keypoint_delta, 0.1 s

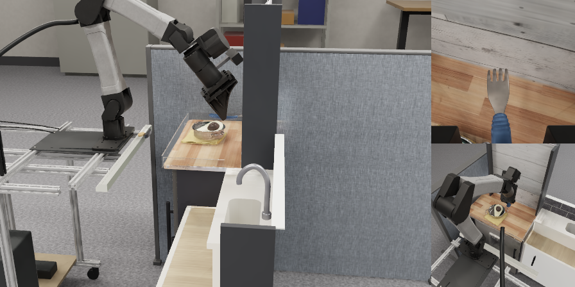R 16 421 1369, 61 79 8, 16 -2 -99, 19. Camera 513, 0 35 94, 100 0 0

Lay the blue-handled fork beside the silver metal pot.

R486508541495507479487509516
